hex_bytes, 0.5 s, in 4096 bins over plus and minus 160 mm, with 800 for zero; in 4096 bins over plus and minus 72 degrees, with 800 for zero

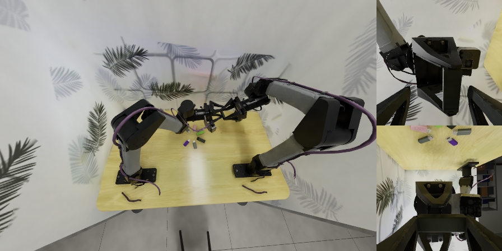R 198 441 313, -88 43 -18, 19 -3 -98, 52. L 181 431 316, 99 -11 7, 11 99 -2, 65. Camera 645, 2 88 48, 100 -3 0

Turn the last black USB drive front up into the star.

8047FE7FD8028007F97C47FE80A8017F67FD7FD587
